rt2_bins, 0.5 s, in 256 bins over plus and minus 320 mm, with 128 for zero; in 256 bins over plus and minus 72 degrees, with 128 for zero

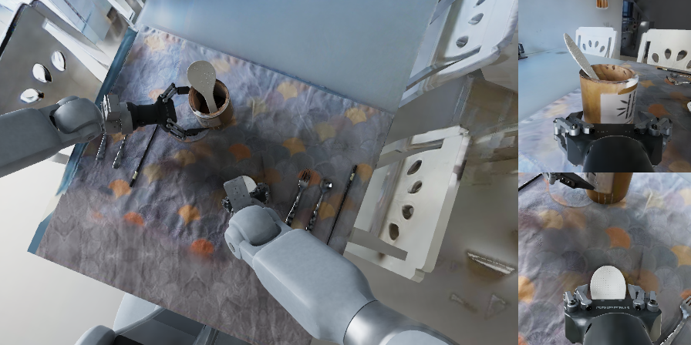R 465 -57 10, 28 20 -94, 67 -74 5, 74. L 621 114 48, 53 -76 -38, -82 -57 0, 101. Camera 419 -117 893, 12 5 -99, 36 -93 0

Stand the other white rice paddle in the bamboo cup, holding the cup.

0 128 128 128 127 128 128 199 129 126 128 128 128 128 39
